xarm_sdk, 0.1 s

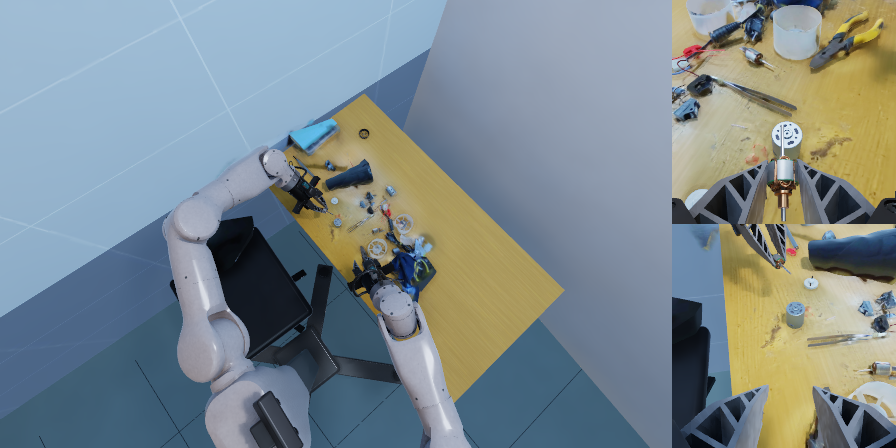R 412 181 147, 13 73 -68, 98 -18 0, 24. L 429 401 80, 32 -66 -68, -90 -43 0, 16. Camera 259 83 1136, 16 23 -96, 81 -59 -1
right.set_servo_cartesian([411.9, 181.4, 147.3, 180.0, -47.5, 79.6])
right.set_gripper_position(264)
left.set_servo_cartesian([428.6, 401.2, 80.0, -179.6, -47.1, -64.7])
left.set_gripper_position(176)

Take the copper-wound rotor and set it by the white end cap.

right.set_servo_cartesian([414.8, 164.6, 153.3, 179.6, -48.2, 78.2])
right.set_gripper_position(260)
left.set_servo_cartesian([431.9, 433.7, 76.8, -180.0, -48.0, -50.4])
left.set_gripper_position(0)
